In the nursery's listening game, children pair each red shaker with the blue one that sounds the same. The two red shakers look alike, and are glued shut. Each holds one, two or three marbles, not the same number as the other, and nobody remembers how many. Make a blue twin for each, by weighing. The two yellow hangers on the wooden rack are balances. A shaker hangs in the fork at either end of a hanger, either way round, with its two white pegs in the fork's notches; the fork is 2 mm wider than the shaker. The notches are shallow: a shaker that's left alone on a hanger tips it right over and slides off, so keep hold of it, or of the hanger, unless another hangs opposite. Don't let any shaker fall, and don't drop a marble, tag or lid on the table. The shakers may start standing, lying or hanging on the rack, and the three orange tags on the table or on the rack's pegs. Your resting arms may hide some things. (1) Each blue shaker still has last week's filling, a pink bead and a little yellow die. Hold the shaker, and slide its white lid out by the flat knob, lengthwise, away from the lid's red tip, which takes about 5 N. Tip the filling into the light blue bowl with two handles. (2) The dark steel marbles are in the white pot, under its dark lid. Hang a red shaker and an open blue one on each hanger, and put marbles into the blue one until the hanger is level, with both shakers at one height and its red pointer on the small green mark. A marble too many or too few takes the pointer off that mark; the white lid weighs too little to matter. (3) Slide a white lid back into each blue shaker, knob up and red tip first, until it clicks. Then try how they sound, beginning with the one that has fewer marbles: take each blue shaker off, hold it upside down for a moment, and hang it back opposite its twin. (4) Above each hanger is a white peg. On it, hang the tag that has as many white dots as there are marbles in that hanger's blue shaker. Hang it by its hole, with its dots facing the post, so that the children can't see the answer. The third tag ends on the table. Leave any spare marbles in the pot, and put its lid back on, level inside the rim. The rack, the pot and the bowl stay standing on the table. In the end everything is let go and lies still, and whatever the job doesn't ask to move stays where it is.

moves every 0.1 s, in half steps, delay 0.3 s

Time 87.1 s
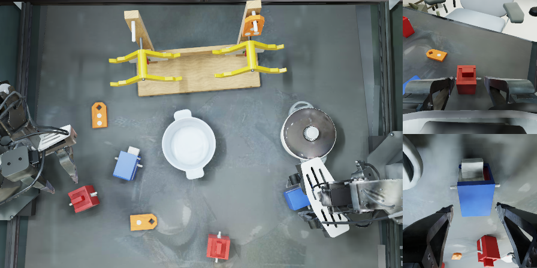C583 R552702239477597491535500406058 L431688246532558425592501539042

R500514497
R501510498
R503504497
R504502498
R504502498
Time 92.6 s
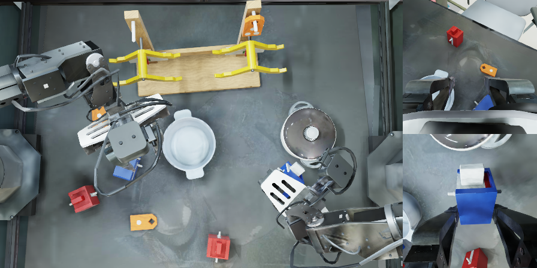C583 R542691246495596528575523437040 L476667257526570434589510545042

R462476507534464494490 L573450504505498488500
R462474505534464494490 L573446504505498488500
R462476505536464494490 L562448501505498488500
R461474503536464494490 L555452500505498488500
R459472499536466494490 L539472491503500490500
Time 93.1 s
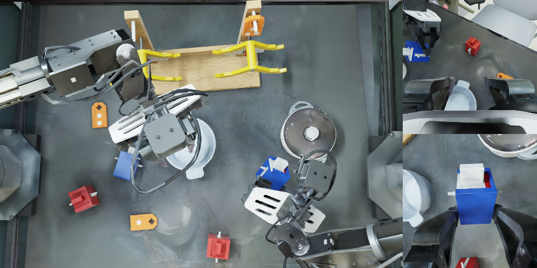C583 R535688248490586550590530467040 L493659260530571436587506548042

R460472500536466494490 L527490484502500491500
R459472499536466494490 L521502478500500494500
R459472496538468495490 L521504476
R459472496538470495490 L513500482
R458472494539470494490 L506494487
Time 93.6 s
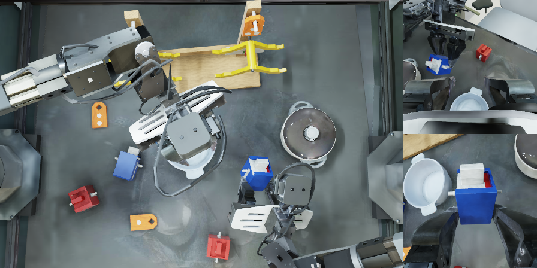C583 R528686249481573566596529495040 L501655260533571438587502549042

R458472494541470495490 L502490491
R460472492541470495490 L502490491
R472478492527480496490 L502490491
R475480492527482496490 L502490491
R474482494528482498490 L502490491
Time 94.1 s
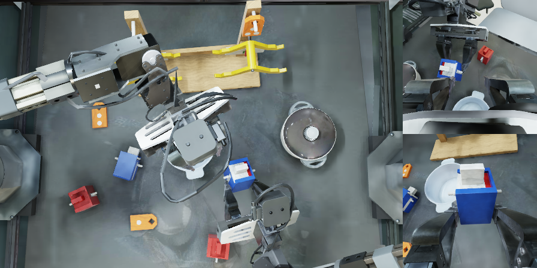C583 R519683249468553579595520525040 L503657258534571438587501549042

R475482492527484496490 L502490491
R478482492524486497490 L502490491
R481482494523486498490 L502490491
R481484494521486500490 L501492493
R487486494517490499490 L500492497
